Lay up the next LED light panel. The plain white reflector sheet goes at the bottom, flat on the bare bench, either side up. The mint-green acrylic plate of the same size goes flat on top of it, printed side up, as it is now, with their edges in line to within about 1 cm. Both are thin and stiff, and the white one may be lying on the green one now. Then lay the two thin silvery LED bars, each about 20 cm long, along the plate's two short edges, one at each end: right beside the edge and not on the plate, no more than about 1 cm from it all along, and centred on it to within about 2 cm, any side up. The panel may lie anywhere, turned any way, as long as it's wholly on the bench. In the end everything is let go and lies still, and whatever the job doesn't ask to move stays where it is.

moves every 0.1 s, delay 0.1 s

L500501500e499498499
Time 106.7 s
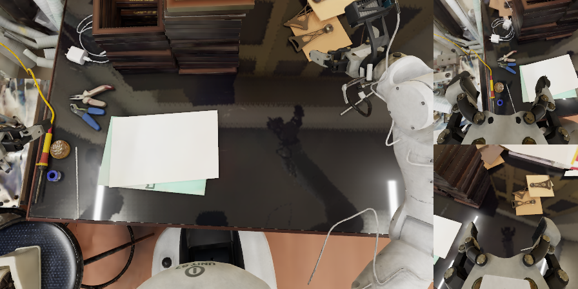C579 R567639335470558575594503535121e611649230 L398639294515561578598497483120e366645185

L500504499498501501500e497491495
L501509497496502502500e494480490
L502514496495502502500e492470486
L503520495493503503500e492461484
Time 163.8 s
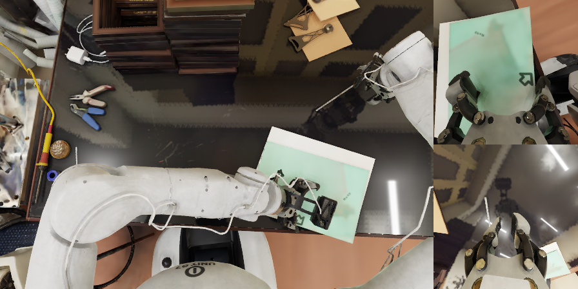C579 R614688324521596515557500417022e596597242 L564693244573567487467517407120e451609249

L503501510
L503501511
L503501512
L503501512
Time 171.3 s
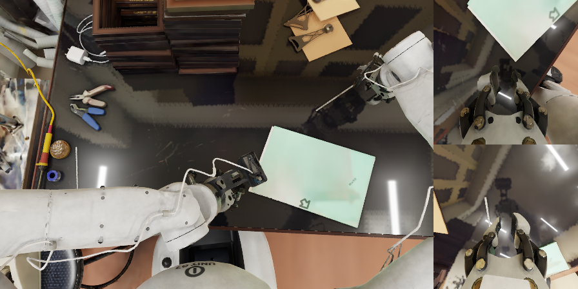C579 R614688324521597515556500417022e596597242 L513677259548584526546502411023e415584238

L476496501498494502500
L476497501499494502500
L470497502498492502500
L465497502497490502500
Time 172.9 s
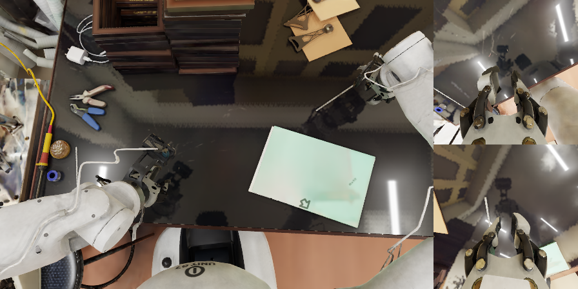C579 R614688324521597515556500417022e596597242 L464676262523592531583499444023e385582214

L479499500499493500500
L479500499499492500500
L471500499499489501500
L467501500498488501500
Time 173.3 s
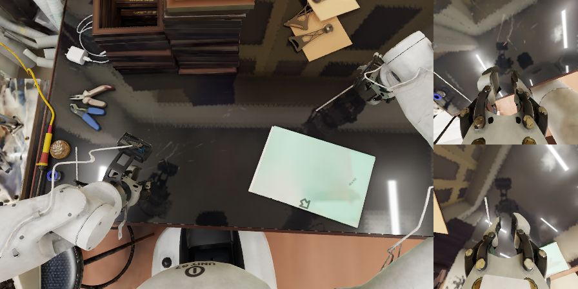C579 R614688324521597515556500417022e596597242 L452677262517593531590498457023e379585207

L467501500498487500500
L465501500499486500500
L467501500499487500500e490505478
L468501499498488500500e492504479
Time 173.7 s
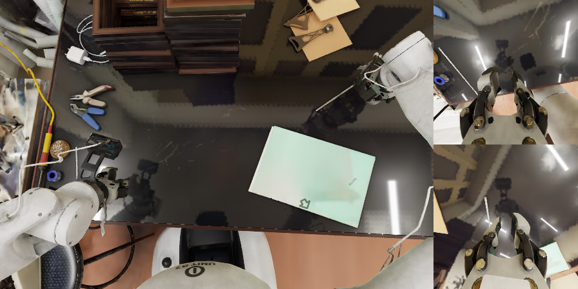C579 R614688324521597515556500417022e596597242 L438679262510595531597498475023e373589199

L465500501498487501500
L466500502499487501500
L467500502499487501500
L466501501499486500500
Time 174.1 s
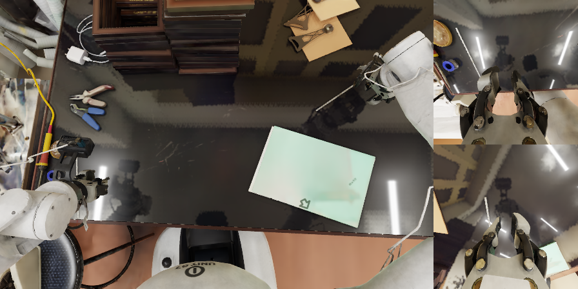C579 R614688324521597515556500417022e596597242 L423680261503596528600499493023e370592191

L466501502499487500500
L472505502499491500500e498503488
L478507503500495500500e500499492
L482507502500497500500
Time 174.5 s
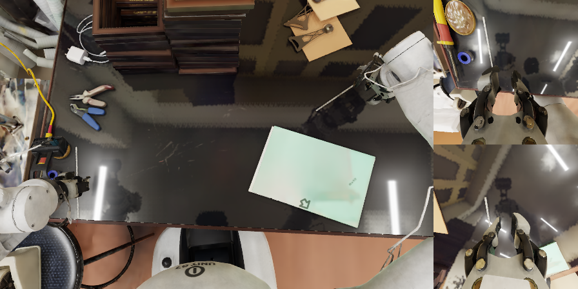C579 R614688324521597515556500417022e596597242 L411682261498597526600500508023e367596185

L486505502501497500500
L489504502
L494501502
L496501503e502494501
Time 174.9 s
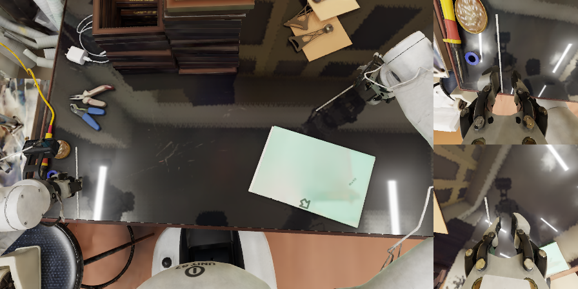C579 R614688324521597515556500417022e596597242 L405685261497597526599500511023e367597183

L496502503e503494502
L495503502
L496502503
L495502503
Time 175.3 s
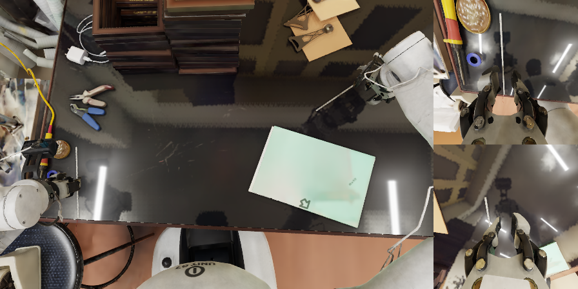C579 R614688324521597515556500417022e596597242 L404687261497597525599500511023e367596183

L495502503
L497501503
L499499503
L501498502
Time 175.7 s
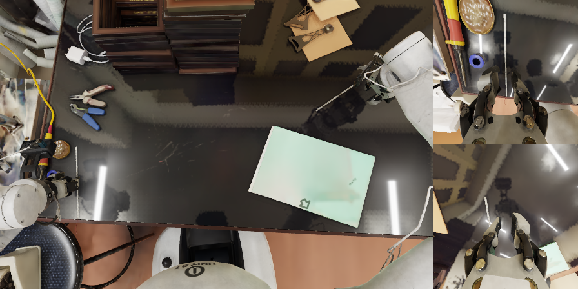C579 R614688324521597515556500417022e596597242 L402688261497597525599500511023e367596182

L501497503
L501497503
L501498503
L501498502
hold
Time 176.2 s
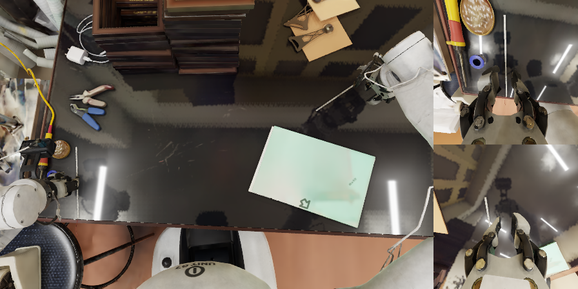C579 R614688324521597515556500417022e596597242 L402688261497596526599500511023e367596182

hold
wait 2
R489501498 L500506500500499500491
R477501497 L500511501500499500491
R465501496 L501513499499500500494
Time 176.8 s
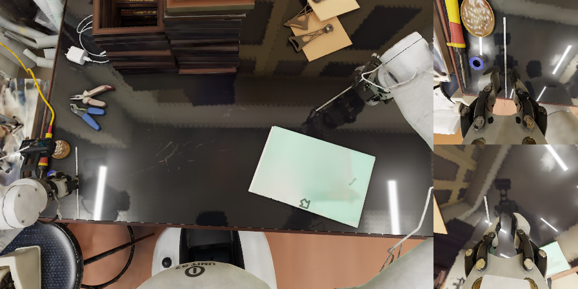C579 R612688323522596515556500417022e596597242 L402689262497596527599500512018e367597183

R462500496500500501500e484486503 L500511500
R468500497e480485505 L499509500
R478499497 L499506500
R481500496 L499504500
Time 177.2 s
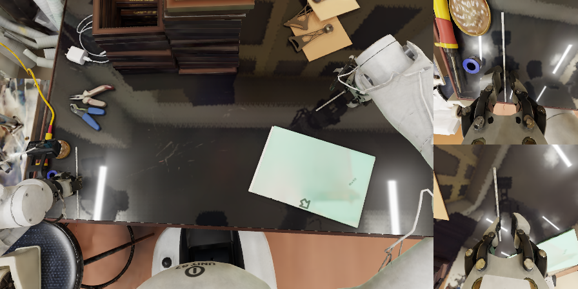C579 R599688322521597515556501417022e591592242 L403693262497596526599500512014e366598185

R480501497 L498503501
R482500498e481489504 L498502501e502495503
R486500498e476487505 L499502500e502495503
R496498499 L499502499
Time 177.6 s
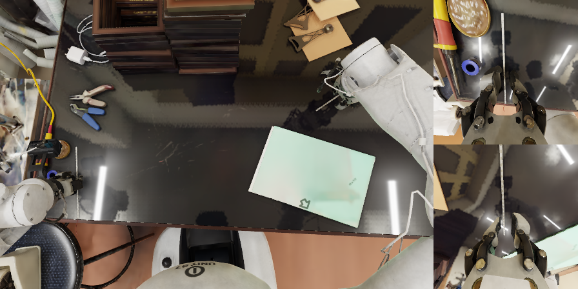C579 R591689321520597515556501417022e588590243 L402693262497596527599500512014e367598186

R497499499 L499503498
R494500499 L499502499
R492500499e480492504 L500502500
R492500499e475490505 L500502500
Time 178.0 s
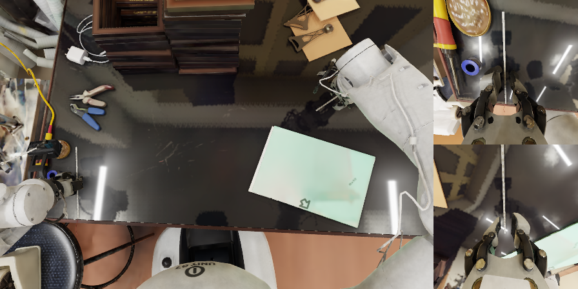C579 R589689321521597515556501417022e583588244 L402694262497596526599500512014e367597186

R497499498 L499502500
R497500498 L499502500
R497500500
Re491498502
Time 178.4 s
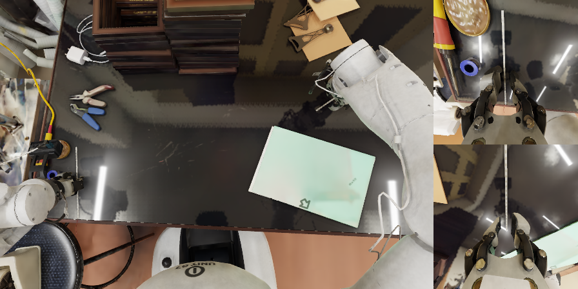C579 R587689320521597515556500417022e577585245 L402695262497596526599500512014e367597186

Re492498502
hold
hold
hold
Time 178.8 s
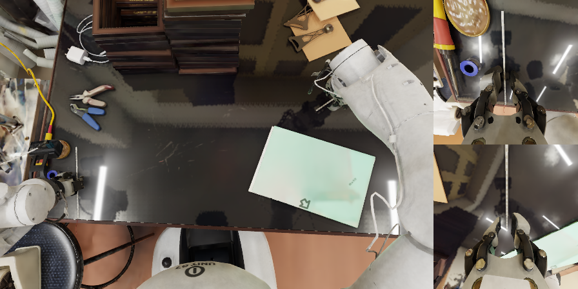C579 R586689320521597514556500417022e576585245 L402695262497596526599500512014e367597186

hold
R508500505500500500491
R516501510500500500491
R520504511500501499495
R518505509e492509509
R515504508e490508509
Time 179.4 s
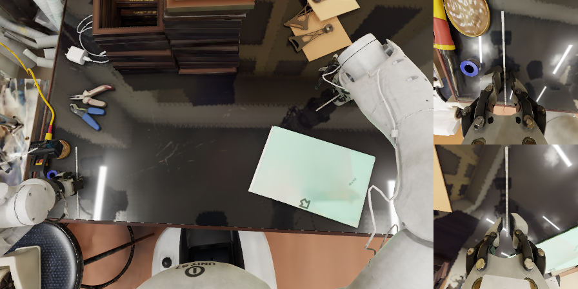C579 R592689324521597515556500417014e576587247 L402695262497596526599500512014e367597186

R511502505
R507505503
R504507502
R504508501
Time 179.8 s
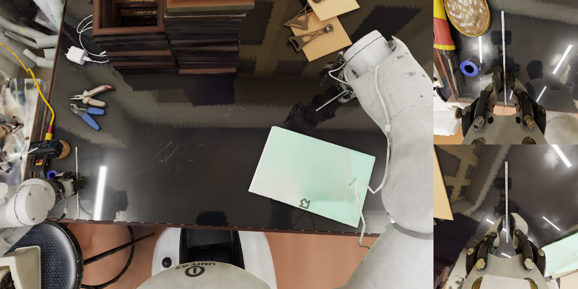C579 R595691326522596515555500417014e574590249 L402695262497596526599500512014e367597186

R503507501
R502506500e493504504
R501506500e492503504 Le502495502
R501506499 L499501499e502494503
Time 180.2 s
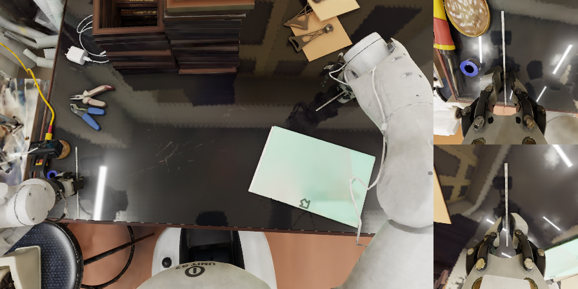C579 R596693327521597515555500417014e573591251 L402695262497596526599500512014e367597186

R501506499 L500502499
R500503499 L500502499
L500502498
L500502498
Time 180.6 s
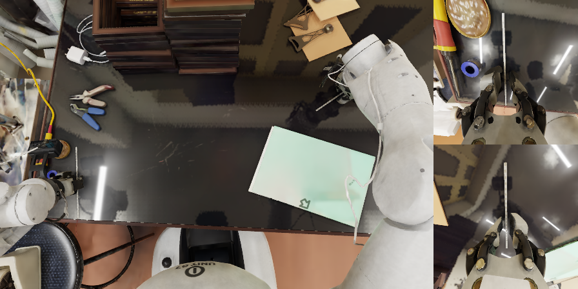C579 R597694327522596514555500417014e573592251 L402695262497596527599500511014e367596187

L500502498
L500502498
L500502498
L500502498
L500502498
L500502498
L500502498
L500502498
L500502498
L500502498
R500501500 L500502498
R500502500 L500503498
L500503498
L500503498
L500503498
L500503497
L500503497
L500503497
L500503497
L500503497
L500503497
L500503497
L500503497
L500503497
L500503497
R500502500 L500503497
R500503500 L500503497
R500503500 L500503497
R500503499 L500503497
R500503499 L500503497
R499503499 L500503497
R499503499 L500503497
R500503499 L500503497
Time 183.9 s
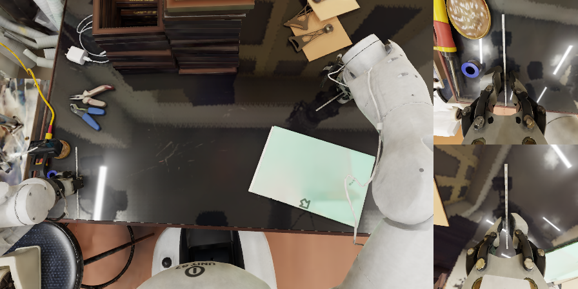C579 R597695327522596515555500417014e573592251 L402695263497596527599500511014e367596187

R500503499 L500503497
R499503498 L500503497
R499503498 L500503497
R499503498 L500503497
R499503498 L500503497
R499503498 L500503497
R499503498 L500503497
R499503498499500501494 L500503497499500500494
R499503498499500501494 L500503497499500500494
R499503499 L500503497
R499502499 L500502497
R499502499 L500502497
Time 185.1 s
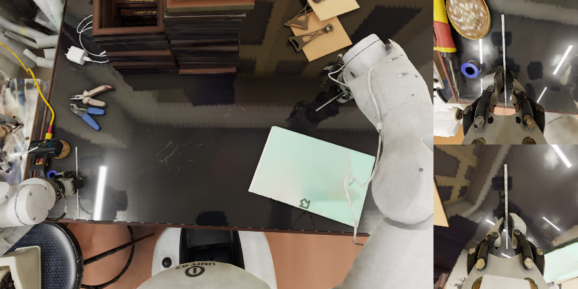C579 R597695327522596515555500417007e573592251 L402695263497596527599500511007e367596187

R499502498 L500502497
R499502498 L500502497
R499502499499500500492 L500502497499499500493
R499502499499500500492 L500502497499499500493
R499502499 L501501497
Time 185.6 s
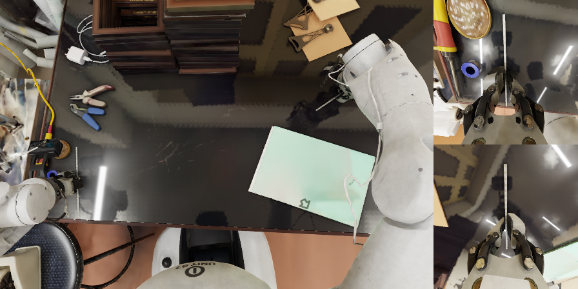C579 R597695327522596514555500417003e573592251 L402695263496596527599500512003e367596187

R499502499 L501501497
R499502499 L501501497
R499502499 L501501497
R499502499 L501501497
R499499499 L501498498
R499496499 L501495498
R499489499 L501488499
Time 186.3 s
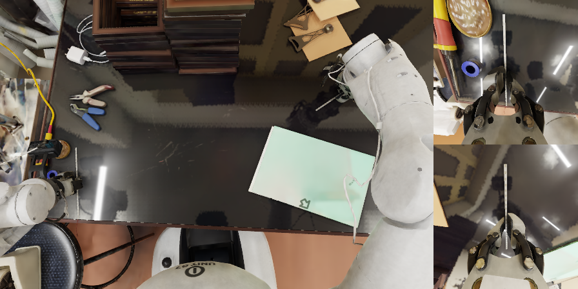C579 R597695327522597514555500417003e572592251 L402695262496596526599501512003e367596187

R500482500 L501481501
R501476503 L501477503
R501476503 L502477504
R501484503 L501485504
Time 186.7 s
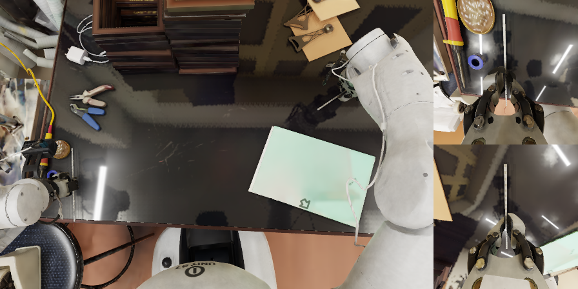C579 R596689326521597513555499417003e572590250 L402689261496597525599501513003e368593184

R501491503 L501493503
R501496502 L501497501
R501496501 L501498501
R501496501 L501498502
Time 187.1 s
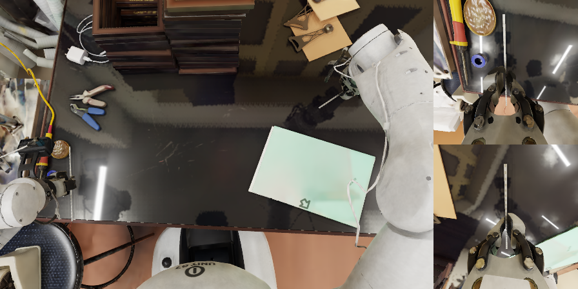C579 R596687326521597513555499417003e572589249 L402687261496597526599501513003e369592183

R501496502 L502498502
R501498501 L501498502
hold
hold
